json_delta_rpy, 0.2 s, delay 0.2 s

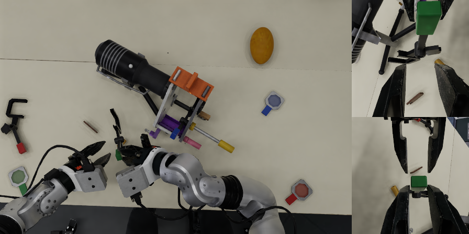R 233 132 143, 22 79 -57, 71 27 65, 16. L 245 183 113, 67 -55 -51, -71 -26 -65, 29. Camera 144 13 840, 25 1 -97, 3 -100 0

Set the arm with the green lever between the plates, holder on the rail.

{"right": {"grip": 0.00}, "left": {"position": {"x": 4.6, "y": -10.6, "z": -2.8}, "rotation": {"roll": 0.3, "pitch": 0.0, "yaw": -0.1}, "grip": 0.37}}
